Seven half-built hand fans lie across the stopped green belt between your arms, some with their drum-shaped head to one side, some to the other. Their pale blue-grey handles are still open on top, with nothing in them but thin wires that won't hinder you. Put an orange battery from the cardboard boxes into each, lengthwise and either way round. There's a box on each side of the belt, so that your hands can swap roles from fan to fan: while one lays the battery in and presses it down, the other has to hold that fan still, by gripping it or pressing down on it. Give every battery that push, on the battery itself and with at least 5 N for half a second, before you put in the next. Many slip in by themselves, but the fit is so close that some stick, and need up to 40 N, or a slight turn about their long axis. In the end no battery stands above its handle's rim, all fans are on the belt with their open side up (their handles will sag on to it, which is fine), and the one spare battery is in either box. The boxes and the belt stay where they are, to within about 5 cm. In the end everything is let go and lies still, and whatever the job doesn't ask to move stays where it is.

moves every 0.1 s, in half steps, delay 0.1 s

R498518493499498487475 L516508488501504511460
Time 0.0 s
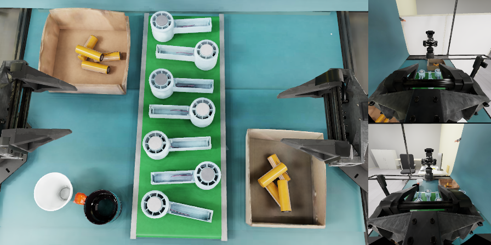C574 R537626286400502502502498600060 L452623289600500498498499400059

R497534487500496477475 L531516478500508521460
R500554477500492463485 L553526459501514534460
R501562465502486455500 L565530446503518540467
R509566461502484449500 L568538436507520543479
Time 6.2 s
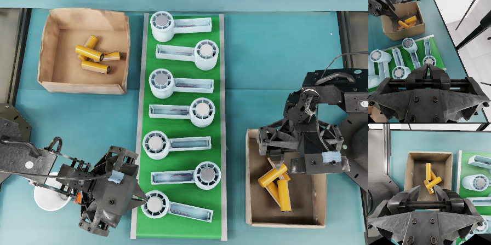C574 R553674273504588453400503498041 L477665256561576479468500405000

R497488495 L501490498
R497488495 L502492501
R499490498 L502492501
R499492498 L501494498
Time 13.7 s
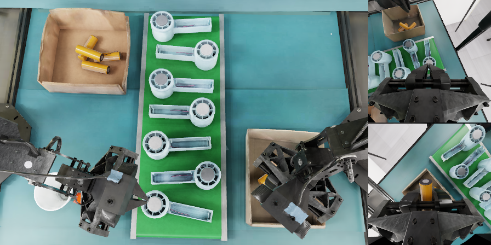C574 R538665256476594475436504577005 L478665255563575478468499405000

R412480482505570505495 L515546492500502500500
R410480481504570507495 L508550494
R407476482504568507495 L501544496
R407476484506568508495 L496540499
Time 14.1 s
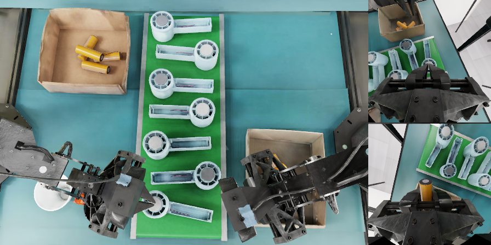C574 R523664253469595493484502599005 L481671254564574478468499405000

R408476487506570508495 L496536501
R410474487506570508495 L494536500
R425496487504546507495 L494532500
R436514490504524507495 L494530500
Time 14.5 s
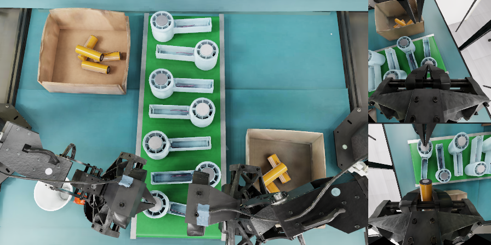C574 R512665251470595508519498598005 L481674254564574478468499405000

R461520491500510506495 L494524500
R476516489496504507495 L496518501
R484500491495500509495 L493520502
R487492494496500507495 L493518502
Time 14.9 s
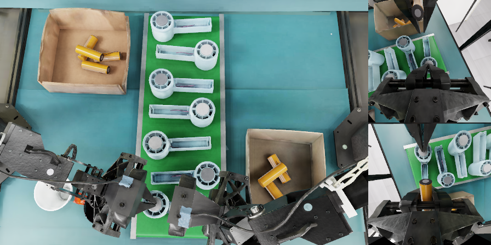C574 R508671250470595509523498597005 L481675254564573477468499405000

R490488497498500506495 L493518502
R492486500 L493520502
R492486500 L493518502
R492484500500500506495 L493518502
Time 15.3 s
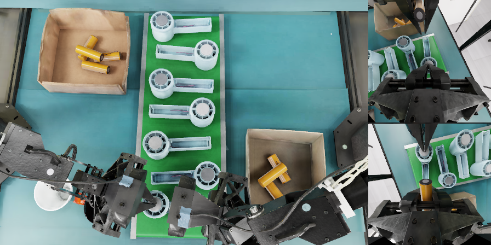C574 R508671250470595509524498597005 L481675254564573477468499405000

R490484499498500506495 L493518502
R489484501500500506495 L493518502
R490484499500500506495 L493518502
R490484499500500506495 L493520502
R489482501500500506495 L493518502
R490482499500500506495 L491518502
R489482501500500508495 L491518502
R490482499498500508495 L491518502
R490482499498498506495 L491518502
R492482500500498506495 L493518502
R491482502500500506495 L493518502
R491482502500500506495 L494516500
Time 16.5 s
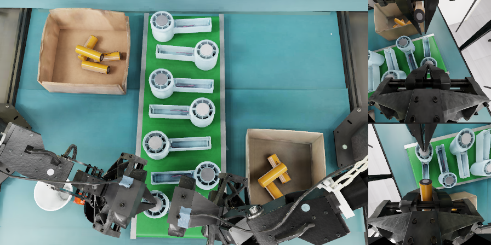C574 R508671249470595509524498597005 L481675254564573477468499405000

R492482500500500506495 L493516502
R490482499500500506495 L493518502
R489482501500500506495 L493516502
R489482501500500508495 L493516502
R489482501500500508495 L493518502
R490482499500498508495 L491518502
R490482499498498506495 L493516502
R492482500498500506495 L493518502
R492482500500500506495 L493518502
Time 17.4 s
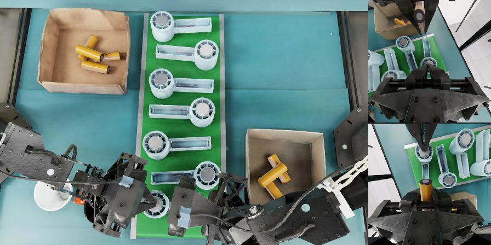C574 R508671249470595508524499597005 L481675254564573477468499405000

R489482501500500506495 L493516502
R489482501500500506495 L493516502
R489482501500500506495 L493518502
R489482501500500508495 L491518502
R518468509498492508495 L491518502
R550456516498484506495 L493516502
R569444557498484508495 L493516502
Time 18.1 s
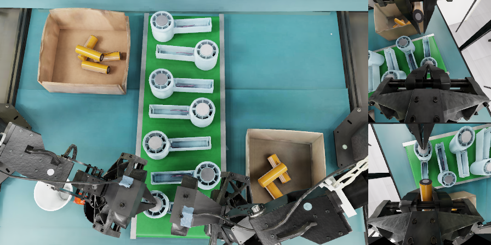C574 R513671251471595508520498598005 L481675254564573477468499405000

R576444594497490510495 L493518502
R564462634498502508495 L493516502
R553474654498510508495 L493518502
R547484659500516508495 L491518502
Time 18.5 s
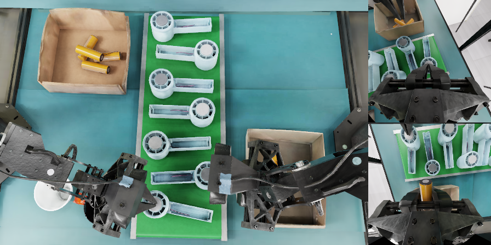C574 R526666269471595505515499599005 L481675254564573477468499405000

R548488657500520506495 L493516502
R546488656500522506495 L491518502
R548490655500524506495 L493516502
R548492657500528506495 L493516502
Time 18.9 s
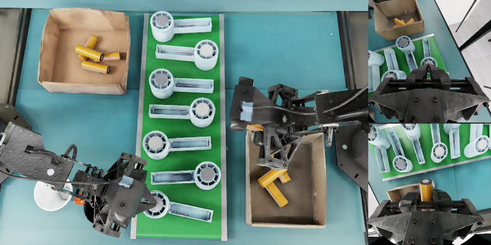C574 R535666295471595508526500597005 L481675254564573477468499405000

R550492657500530506495 L493516502
R547522644501524504495 L493518502
R542550632501520504495 L491518502
R526596586501502502495 L493518502
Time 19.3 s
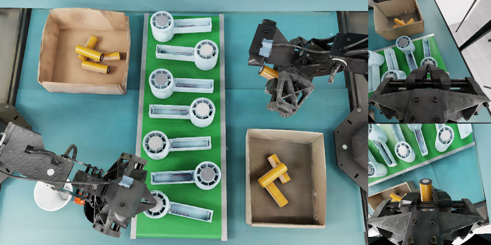C574 R544670320471595511538501592005 L481675254564573477468499405000

R513628549501488502495 L493516502
R504604522501486502495 L493516502
R504568516501494504495 L493516502
R501542513501498502495 L493516502
